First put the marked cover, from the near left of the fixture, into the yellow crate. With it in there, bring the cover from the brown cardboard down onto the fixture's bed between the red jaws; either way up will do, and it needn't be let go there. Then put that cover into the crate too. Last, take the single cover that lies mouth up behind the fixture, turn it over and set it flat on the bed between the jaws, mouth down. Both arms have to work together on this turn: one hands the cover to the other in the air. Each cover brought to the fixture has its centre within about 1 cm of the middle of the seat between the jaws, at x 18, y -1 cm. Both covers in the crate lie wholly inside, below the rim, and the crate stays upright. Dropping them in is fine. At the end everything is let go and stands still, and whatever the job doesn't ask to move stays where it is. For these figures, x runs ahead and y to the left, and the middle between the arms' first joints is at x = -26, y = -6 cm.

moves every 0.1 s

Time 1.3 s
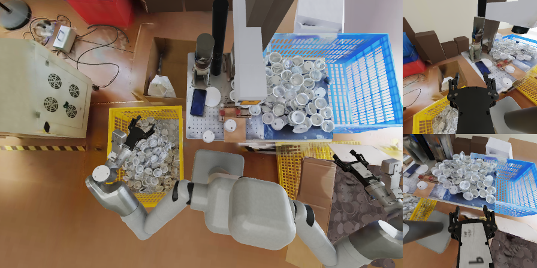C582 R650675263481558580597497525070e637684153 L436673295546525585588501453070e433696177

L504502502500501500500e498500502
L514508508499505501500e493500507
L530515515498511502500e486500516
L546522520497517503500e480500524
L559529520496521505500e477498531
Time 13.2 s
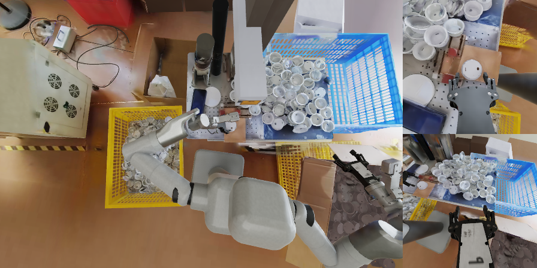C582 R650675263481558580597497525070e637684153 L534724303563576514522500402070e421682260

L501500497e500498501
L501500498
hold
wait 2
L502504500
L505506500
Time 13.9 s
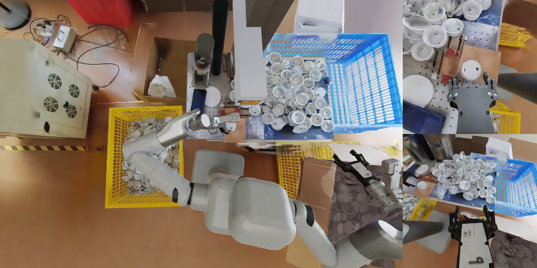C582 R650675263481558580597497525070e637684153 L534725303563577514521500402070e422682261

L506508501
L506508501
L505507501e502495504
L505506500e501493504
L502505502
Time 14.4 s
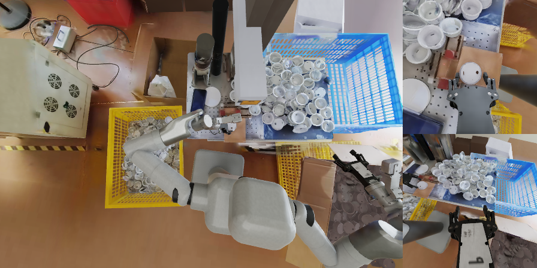C582 R650675263481558580597497525070e637684153 L537728303563577513521500402070e423682263

L502504502
L504503502
L504504502
L502504501
L502504500e500494502
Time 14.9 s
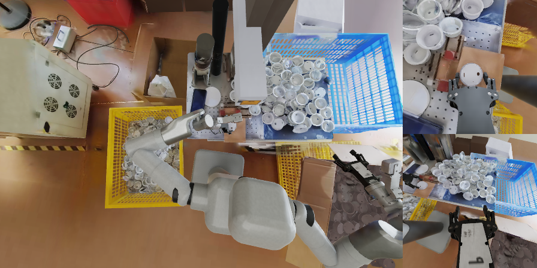C582 R650675263481558580597497525070e637684153 L538730303563577513521500402070e424682264

L503504501e500493503
L501503502
L502503502
L503503501
L503503501
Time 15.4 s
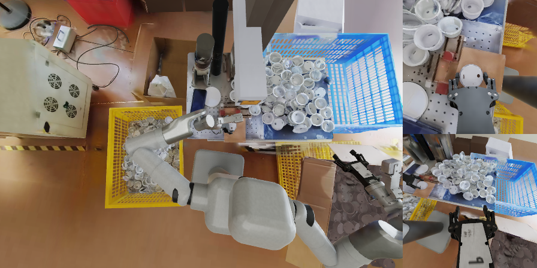C582 R650675263481558580597497525070e637684153 L539731303563577514521500402070e425681265

L503504501
L503504501
L502504501e501494503
L501503501e500494502
L499501502
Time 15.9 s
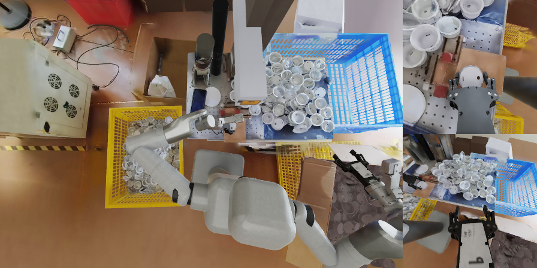C582 R650675263481558580597497525070e637684153 L541732303563577513521499402070e425680267

L499500502
hold
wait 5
L500500500500500500483
L500500500500500500483
L500500500500500500488
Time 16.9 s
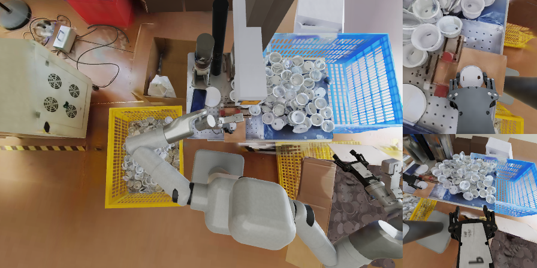C582 R650675263481558580597497525070e637684153 L540732304563577513521500402066e425680266

L500500500500500500488
L500500500500500500488
L500494503500500499490
L501487505500500498490
L501485510501500497490
L501488513501500496490
L501494515500500497490
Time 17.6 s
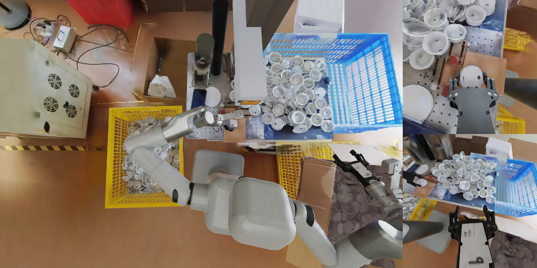C582 R650675263481558580597497525070e637684153 L540728308566574514521499402066e425679266

L501498516500500498490
L502499510
L502500509500500499490
L502500511500500498490
L501500509
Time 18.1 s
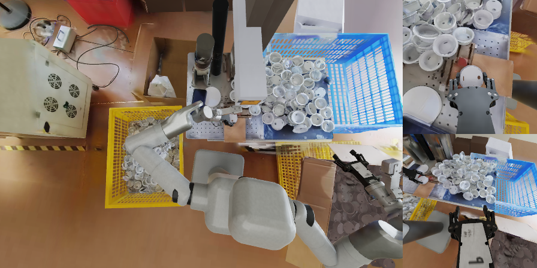C582 R650675263481558580597497525070e637684153 L540727314568572514522499402066e426679268

L501500508
L502500509
L502500510
L502501508
L502500507
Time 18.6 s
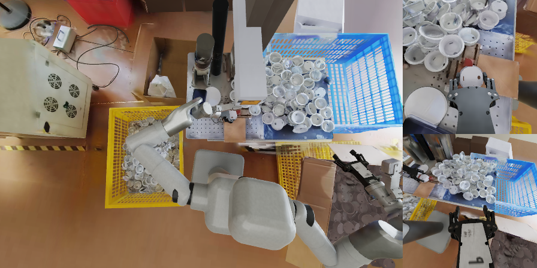C582 R650675263481558580597497525070e637684153 L540728319568572514522499402066e427679269

L501500507
L501500506
L502500504
L502500503
L502500503
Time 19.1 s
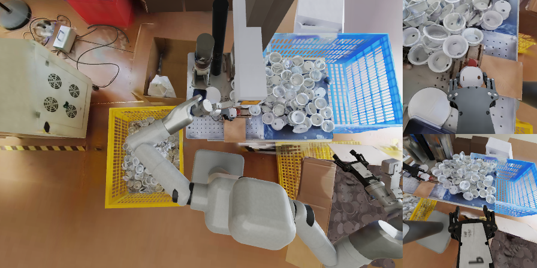C582 R650675263481558580597497525070e637684153 L540728322568572515522499402066e428679270

L502501504
L502500503
L501500503
L502500502
L502502501
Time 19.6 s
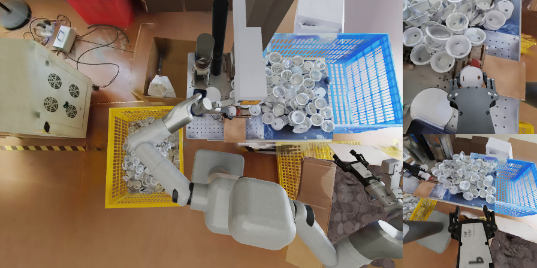C582 R650675263481558580597497525070e637684153 L540728324568572515522499402066e429679271

L502502501
L501503501
L502504501
L502504500
L502504498
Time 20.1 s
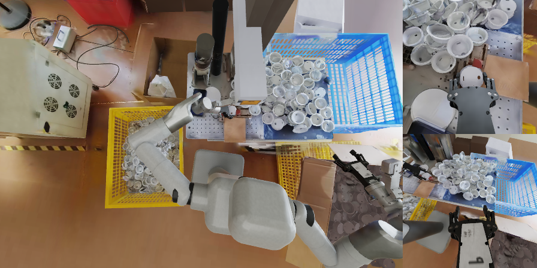C582 R650675263481558580597497525070e637684153 L540730325568572515522499402066e429679271

L502505498
L502505498
L501504498
L501502498
L501502498
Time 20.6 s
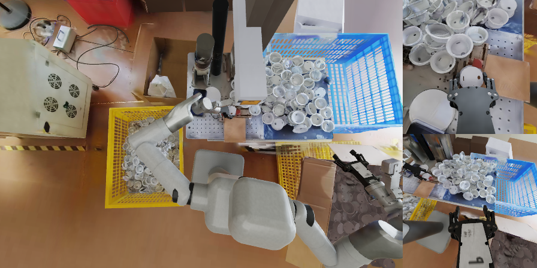C582 R650675263481558580597497525070e637684153 L540730325568572515522499402066e429679271

L501502498
L501502498
L501502498
L501502498
L501502498
L500502498
L500502498
L500490498
L500478498
L496468502
L491467505
L492479504
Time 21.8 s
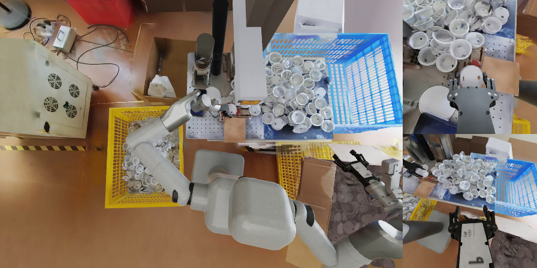C582 R650675263481558580597497525070e637684153 L538721325568572514522498402066e428676271

L497490502
L500497500
L500497500
L500497500
L500498500
hold
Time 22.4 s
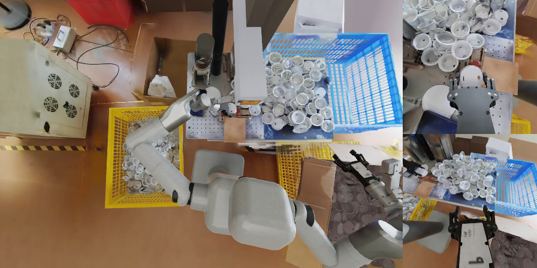C582 R650675263481558580597497525070e637684153 L538720325568572514522499402066e427675270

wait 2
L495500503499499500490e498499498
L480503509498496500490e491498491
L457506519497492499490e482497481
L434509526495488499490e474495470
L414511528494484499490e471491462
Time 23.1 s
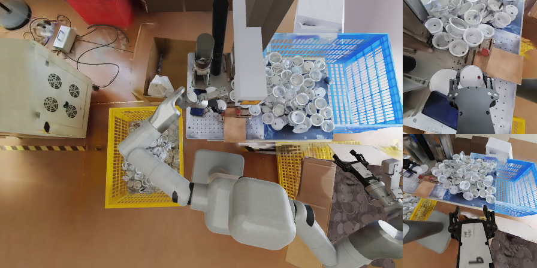C582 R650675263481558580597497525070e637684153 L519721331568571518532493406066e421673261

L398509525494482499490e470488454
L385507516494481500490e471485448
L377503507495480501490e475481444
L374498495497481502490e480478441
L377494484498482502490e486477442
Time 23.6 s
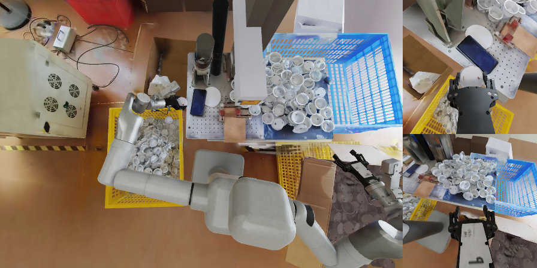C582 R650675263481558580597497525070e637684153 L462722333561573531559485421066e409664236

L387488475498483503490e492477445
L401486469498485503490e497477452
L419486468499487504490e501479460
L440488473499490503490e502484470
L465492482499495502490e502490483
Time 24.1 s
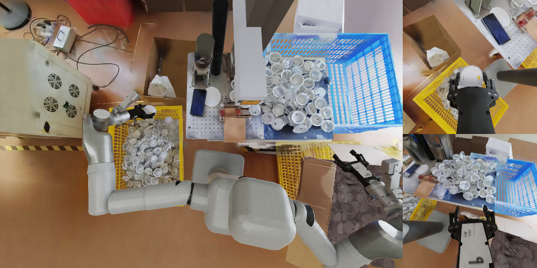C582 R650675263481558580597497525070e637684153 L422715319550576541575486435066e408655215

L485498493e501496494
L496501498
L498501499
L498501500
L498502500
hold
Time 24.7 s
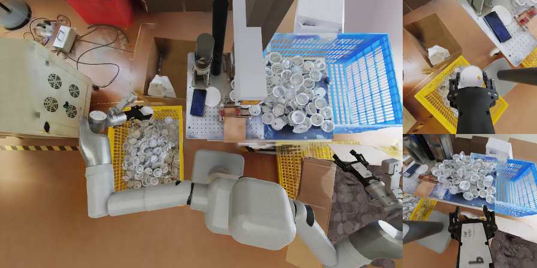C582 R650675263481558580597497525070e637684153 L420714317549576542575486436066e408654214

hold
hold
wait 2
R500500500500500500460 L500500500500500500514
R500500500500500500460 L501500500500500500506
R500500500500500500467 L501500500500500500505
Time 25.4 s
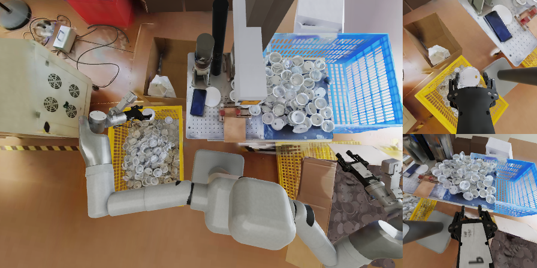C582 R650675263481558580597497525035e637684153 L420714317549577542576487436069e408654214

R500500500500500500487
hold
hold
hold
hold
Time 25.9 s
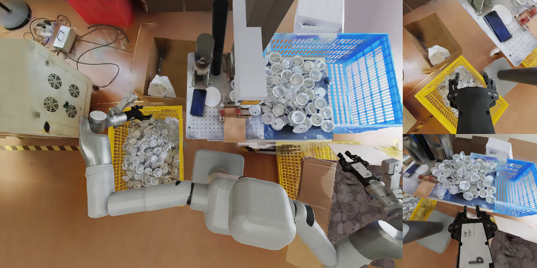C582 R650675263481558580597497525027e637684153 L420714317549577541575487436070e408654214

hold
hold
hold
hold
hold
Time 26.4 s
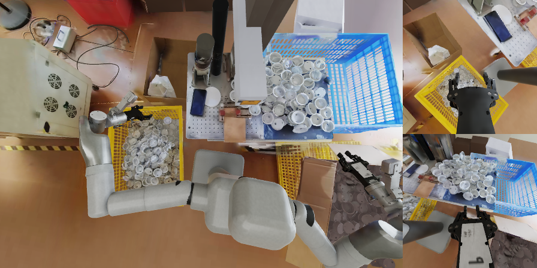C582 R650675263481558580597497525027e637684153 L420714317549577541575486436070e408654214

hold
hold
hold
Re500501500
R501501502501500501500e500502501
R502503504502501502500e499505502
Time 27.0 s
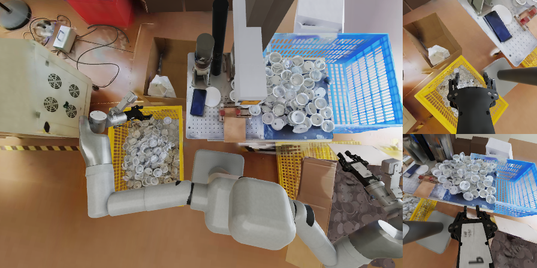C582 R650675264481557580597497525027e637685154 L420714317549577541575486436070e408654214

R504504506503501503500e499508503
R504505508504502504500e499511504
R505506511505502506500e499513505
R505508513506502507500e499516507
R506509515506502507500e499518508
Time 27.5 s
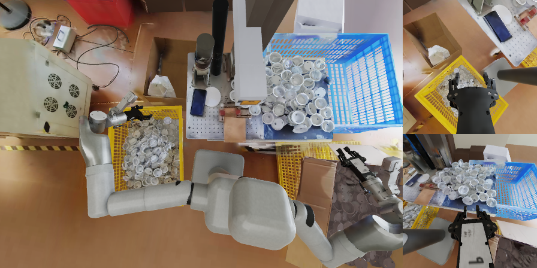C582 R653678269479549585598504521027e636691156 L420714317549577541575486436070e408654214

R505509518507502508500e499520510
R503510521507502510500e499521512
R502512524507503511500e498523514
R500512528508503511500e498524517
R497512531508502512500e498525520
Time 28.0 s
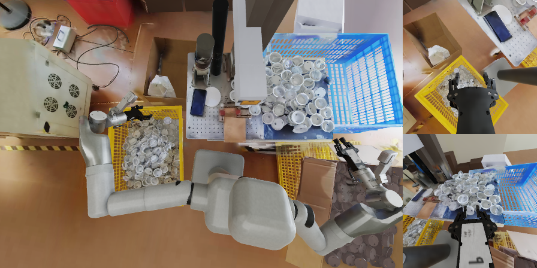C582 R654684281477534591597519518027e635702163 L420714317549577541575486436070e408654214

R493512535508501513500e499525523
R489511539507501513500e499525526
R485511541506500514500e499524528
R480510544506499514500e499523531
R475510547505499514500e498522534
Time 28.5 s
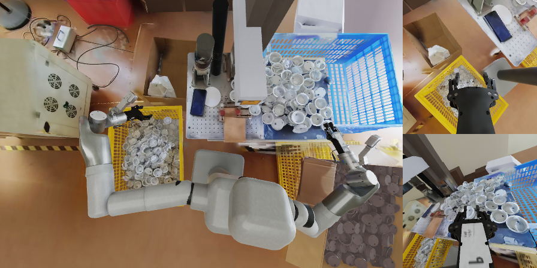C582 R647690301472518594590539519027e634713176 L420714317549577541575486436070e408654214

R467508549504497514500e498520536
R460505551503496514500e499518539
R455503551501496513500e499515541
R448502550500495511500e499512543
R441500548499493510500e499509544
